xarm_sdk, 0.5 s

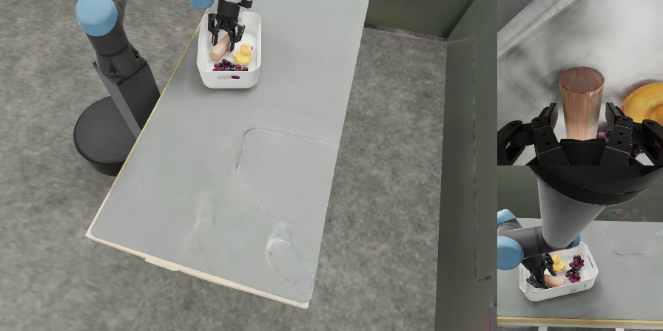R 230 292 34, 9 -41 -91, 98 19 1, 58. Camera 919 -331 885, -31 34 -89, 74 67 0
arm.set_servo_cartesian([229.8, 291.7, 34.4, 179.7, 24.8, 101.1])
arm.set_gripper_position(577)

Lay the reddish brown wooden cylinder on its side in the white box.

arm.set_servo_cartesian([228.7, 294.4, 84.8, 179.7, 24.9, 101.1])
arm.set_gripper_position(584)
